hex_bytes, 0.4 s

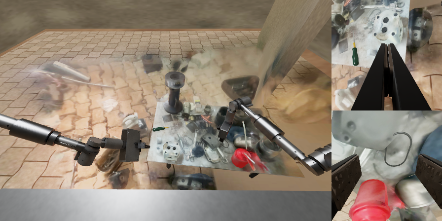R 392 806 487, 12 99 -3, 58 -4 82, 63. L -107 688 350, 56 77 32, 1 37 -93, 0. Base. Camera 920, 0 74 67, 100 0 0

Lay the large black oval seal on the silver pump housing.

7BC84B8418427C583B2F2800800800800800800FFF800800800
